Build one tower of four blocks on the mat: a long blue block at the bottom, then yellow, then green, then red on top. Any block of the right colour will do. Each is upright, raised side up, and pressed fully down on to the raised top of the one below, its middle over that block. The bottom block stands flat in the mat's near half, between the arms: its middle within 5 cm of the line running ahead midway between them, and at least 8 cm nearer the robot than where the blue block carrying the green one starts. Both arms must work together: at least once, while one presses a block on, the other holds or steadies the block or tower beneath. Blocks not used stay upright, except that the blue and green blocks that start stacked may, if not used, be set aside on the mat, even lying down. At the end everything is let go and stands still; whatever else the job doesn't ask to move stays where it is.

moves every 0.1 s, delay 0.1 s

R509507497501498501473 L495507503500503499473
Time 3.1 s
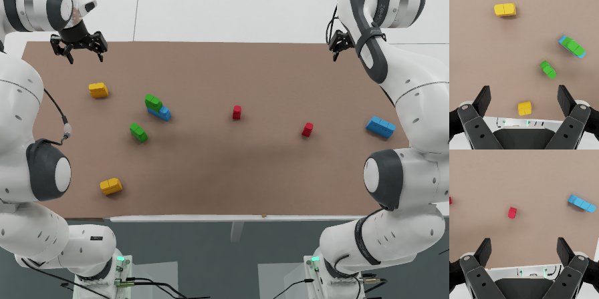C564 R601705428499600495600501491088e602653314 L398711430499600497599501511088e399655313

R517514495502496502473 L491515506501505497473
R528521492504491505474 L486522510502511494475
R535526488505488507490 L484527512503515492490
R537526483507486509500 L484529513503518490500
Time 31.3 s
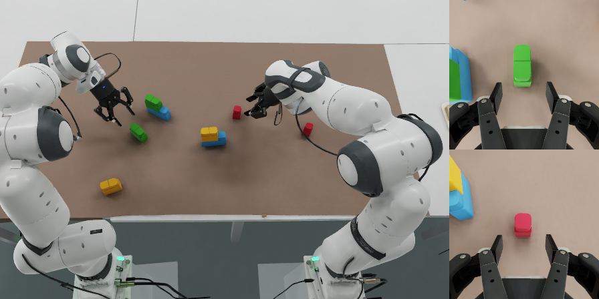C564 R527773430437577511517500599061e591659328 L416773414548577457433500426061e391666337

L501502502
L501502503
L501502503
L501501503
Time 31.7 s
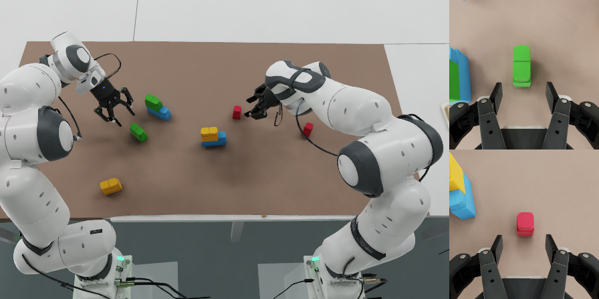C564 R527773430437577511517500599061e591659327 L416773414548576457433500426061e392666337

L501501503
L501501503
L501502503
R492509503500501500500 L507511497
R484518504500503500500 L513520491
R476528506501503500500 L519528485
R472538509501503499500 L522533481
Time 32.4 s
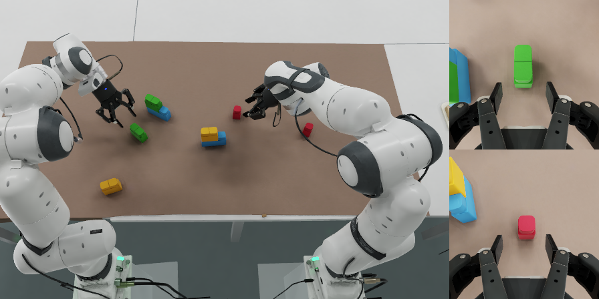C564 R525773429436576511519501598061e591659328 L418776413547577457433500426061e392666337

R475540510 L520528483
R479537513 L517522486
R485527515 L513513492
R490520516 L510507496500499497500
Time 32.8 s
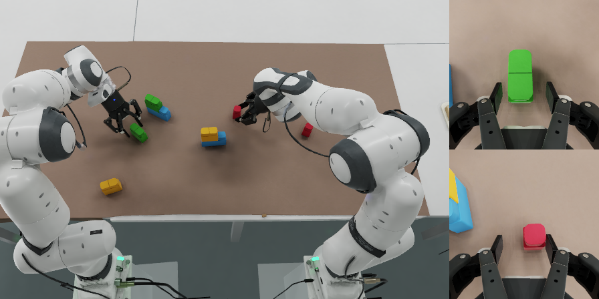C564 R518781428437577512521503598061e587661332 L422784408545578456432498426061e393666337

R493514515503499500500 L508502499501499497500
R494510513503499500500 L507500501501498497500
R495509512503499499500 L507500501501498497500
R495510511503499499500 L507500501501499497500
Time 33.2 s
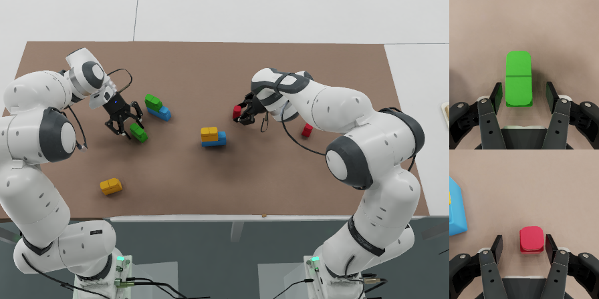C564 R517783429437577512521503598061e586663334 L423785407545578456432498426061e393666337

R496510510503499499460 L507499500501499497460
R496510508502499500460 L506500500501499497460
R497508507501499500460 L503500500501500498460
R499505505501499500460 L500500500500500499460
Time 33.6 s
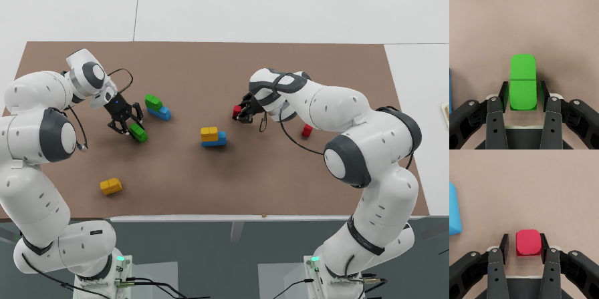C564 R516785431437577513521501598038e586664335 L425785408547577457433499425038e393666337

R501502503500500500469 L499499500500500500469
R502502500500500500469 L499499500500500500469
R503502498500500500469 L499499500500500500469
R502502498
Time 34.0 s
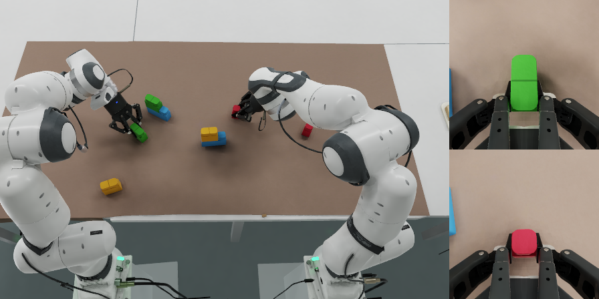C564 R516785433437576513520500598031e585665337 L425785408548577457434500425031e393666337

R502502498
R502502497
R502502497
R502502497
R502502497
R502501497
R502501497
R502491497 L500487499
R502480497 L501476499
R501466493 L508464498
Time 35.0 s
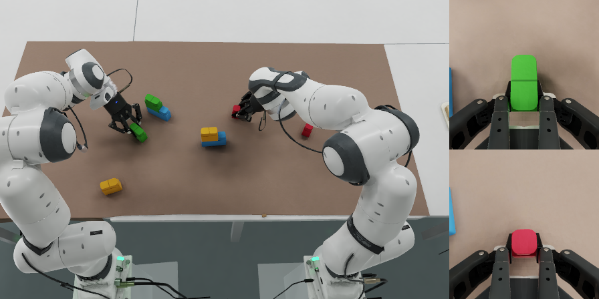C564 R516785433436576513520500598031e586665336 L425785408548577457434500425031e394665337

R501452489 L516457497
R499441481 L526458495
R497435472 L535463493
R496435464498498500490 L540469492499496501490
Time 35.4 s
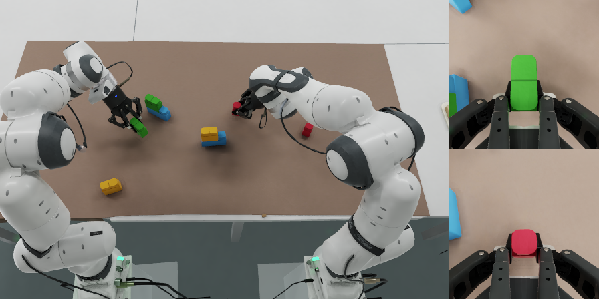C564 R516778432437576514520499598031e587662333 L428774407548577458433502426031e395662332

R496438459498497499490 L543474491498493502490
R496442457498494499490 L542477490499487503490
R497445456498492498490 L541479490499482504490
R497447456498490498490 L541480490501478504490
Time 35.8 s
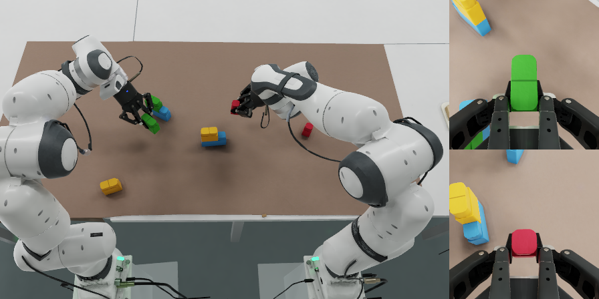C564 R514764424436576511516499599031e590657321 L441765406551577461438501422031e399659326

R497448457498490498490 L541481488501476504490
R496451457499490499490 L540482487501475504490
R496453458499490499490 L540483487500475504490
R494462459499489498490 L540483487500475503490
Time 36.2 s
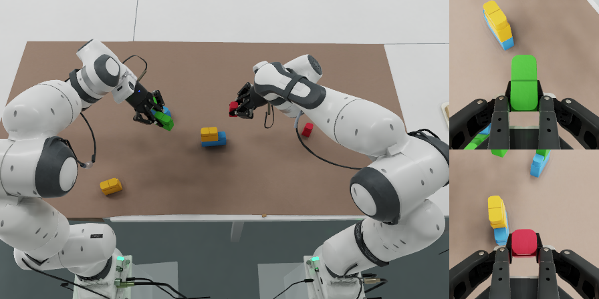C564 R511752414435576504504499600031e593654312 L454759405557578473457501410031e402656315

R492469460499489498490 L540484488500475502490
R489486469499492498490 L541486489500475501490
R489499478499494498490 L540488489499476501490
R493503485499496498490 L528492491499482501490
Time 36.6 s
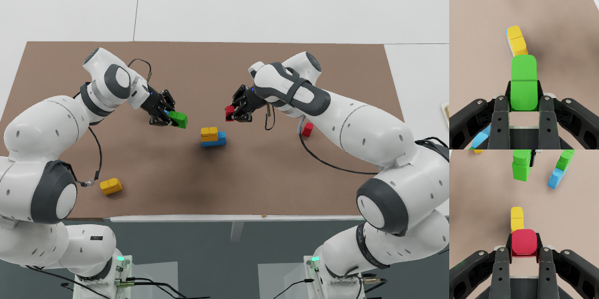C564 R508747406434575497495500600031e595652307 L467754403562578488480501402031e405653304

R497500491500497498490 L525497492499484501490
R498496496 L522500495499485500490
R498493499 L523502496499485500490
R498492499 L521502495499488500490
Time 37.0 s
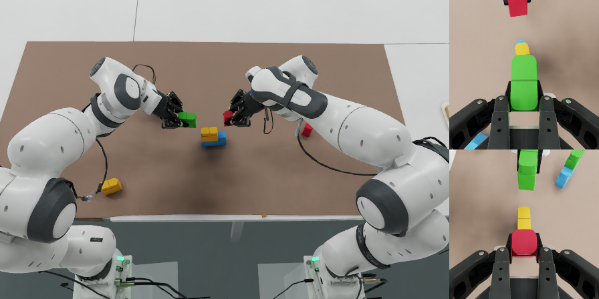C564 R507749403435576495492500600031e595652307 L475752402564577498495501400031e407653297

R498492499 L517505495499491500490
R499492499 L512506496499493500490
R500492500 L510507497499494500490
R501493500 L509508498499495501490
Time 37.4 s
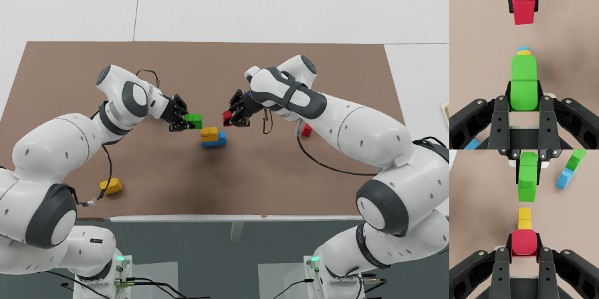C564 R506749403436576494491499600031e595652307 L479754401564576502503501400031e407653296

R502495500 L510508498499495501490
R502497499 L511508499499495500490
R502498498 L511508499499496500490
R501498497 L510506499499497500490
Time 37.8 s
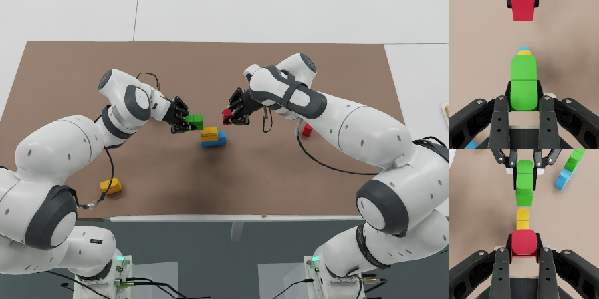C564 R506748403436577495491499600031e595652307 L480756401564576504506501400031e408653296

R501498497 L509505500
R501498497 L508504500
R501499498 L508503501
L508503501
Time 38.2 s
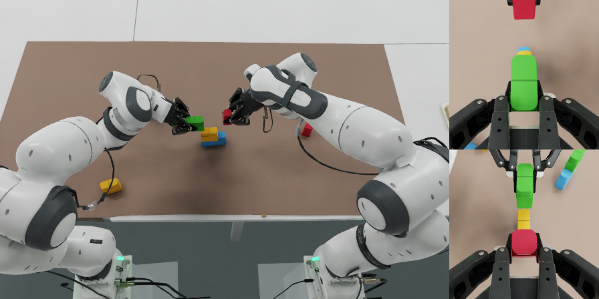C564 R506747403436576494491500600031e595652307 L481756400564576505507501400031e408653296

R501501499 L508503501
R501502499 L507503501
R501502499 L505503501
R501502499 L502502502
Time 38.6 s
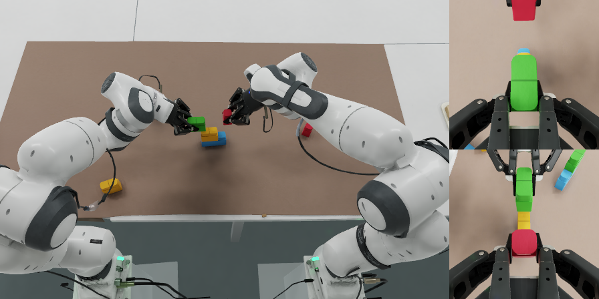C564 R506747403436576494491500600031e595652307 L482757400564577505508500400031e408653296

R501502499 L501500502
L500499502
L501498502
L500498502
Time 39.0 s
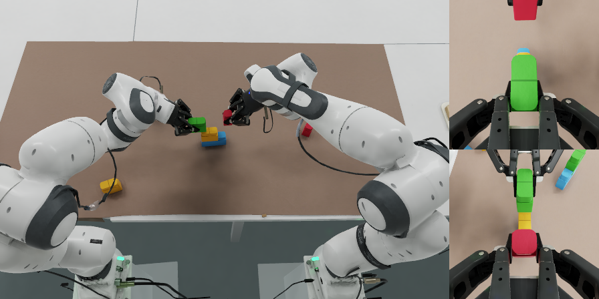C564 R506748403436577494491500600031e595652307 L482758400564577505508500400031e408653297

L500498502
hold
hold
hold
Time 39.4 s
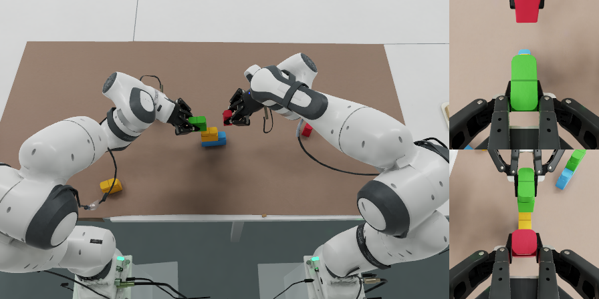C564 R506748402436577494491500600031e595652307 L483757401564576506509500400031e408653297

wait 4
L504501499
L507502499
L516503499
L523504500
L527504502
L528505502
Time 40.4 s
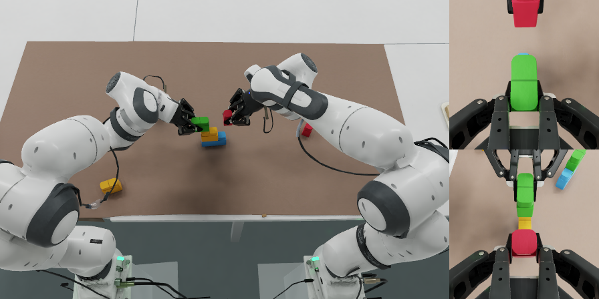C564 R506748403436577494491500600031e595652306 L486757400564577505508500400031e409653299

L522506502
L515507502
L509507502
L505507502
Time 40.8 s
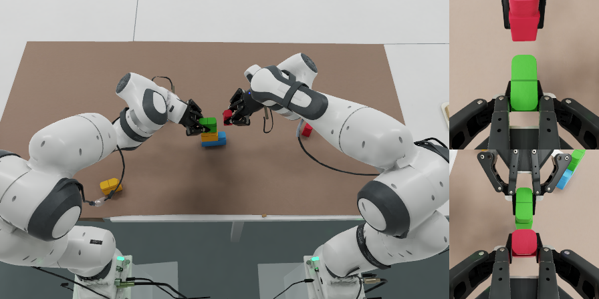C564 R506748403436577494492500600031e595652306 L492759401564577504508499400031e409653302

L504507501
L503507500
L503508500
L503510500
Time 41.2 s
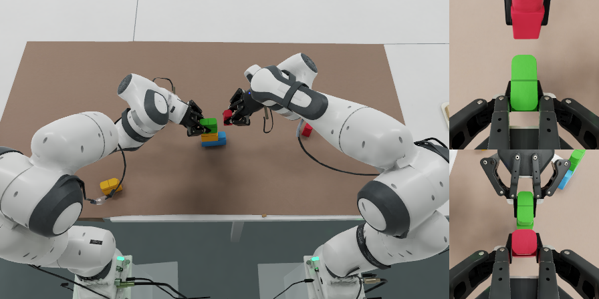C564 R506748403436577494492500600031e595652306 L492761401564576504509498400031e410654304

L503513500
L502514500
L502513499
L502512499
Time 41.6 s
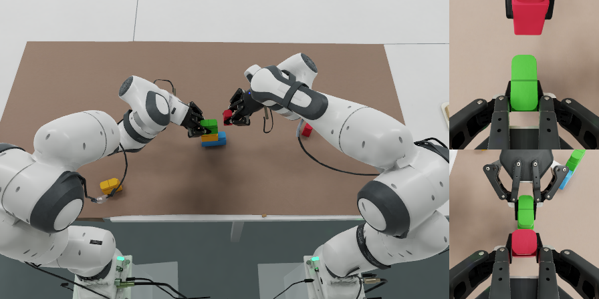C564 R506748403436577494492500600031e595652306 L492764401564576504509498400031e410654306

L502512499
L501513498
L501515498
L501513497
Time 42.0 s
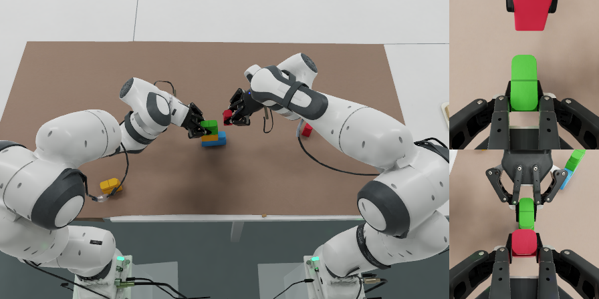C564 R506748403436577494491500600031e595652306 L493766402565576504509498400031e410654307

L501510497
L500508497
L500508497
L500508497
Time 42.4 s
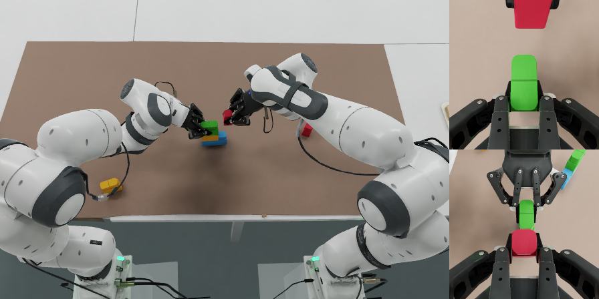C564 R506748403436577494491500600031e595652306 L493766402565576504509498400031e410654308

L499508497
L498508497
L498508497
L498508497
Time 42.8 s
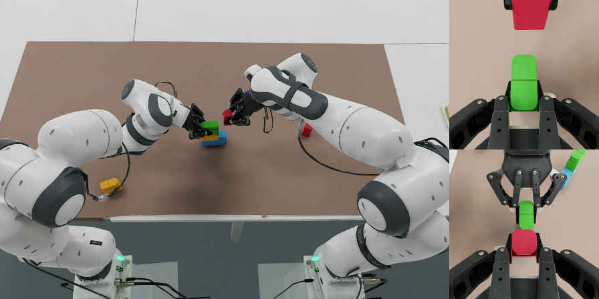C564 R506748403436577494491500600031e595652306 L493767402565576505509499400031e410654308

L498508497
L498508497
L498508497
L498508497
R496500500 L498508497
R491501500 L498508497
R482502501 L498508497
R474502501 L498508497
R469503503 L498508497
R466504505 L498508497
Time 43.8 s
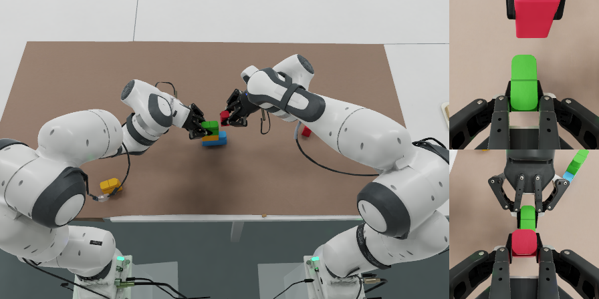C564 R503747401436577495490498599031e594652306 L493767402565576505509499400031e410654308

R471506508497502501490 L498508497
R476508510497502501490 L498508497
R483510511496502501490 L498508497
R487510511496503501490 L498508497
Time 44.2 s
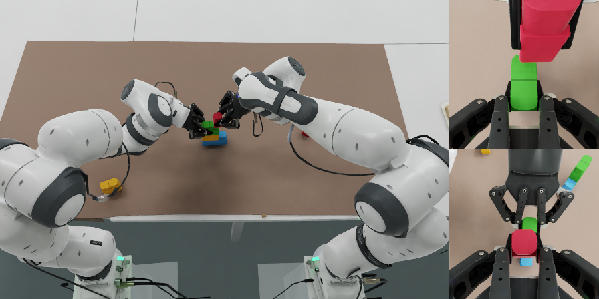C564 R498748400437577496489497599031e593653307 L493767402565576505509499400031e410654308

R488509510496503501490 L498508497
R488509510497502501490 L498508497
R488509509497502501490 L498508497
R488509508497502502490 L498508497
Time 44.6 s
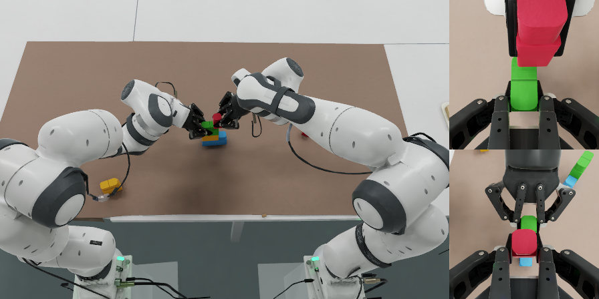C564 R498750401437578495490498599031e592653309 L493767402565576505509499400031e410654308

R488511508497502502490 L498508497
R488512508497502502490 L498508497
R488515508498501502490 L498508497
R488516507 L498508497
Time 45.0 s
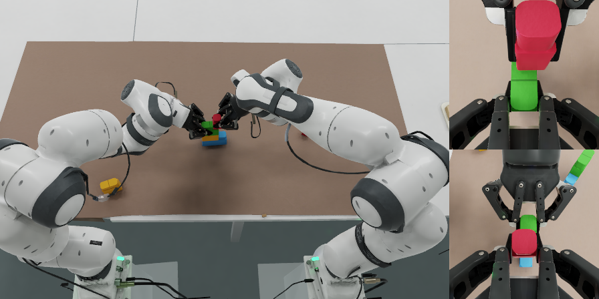C564 R497752401437577495491499600031e592653310 L493767402565576505509499400031e410654308

R489516507 L498508497
R489519506 L498508497
R490522506 L498508497
R490525506 L498508497
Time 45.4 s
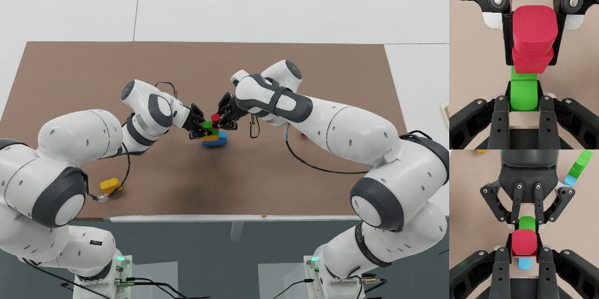C564 R496752401436577496491498600031e591653310 L493767402565576505509500400031e410654308

R491528506 L498508497
R493527505497500499490 L498508497
R494527504497500499490 L498508497
R494526504496500499490 L498508497
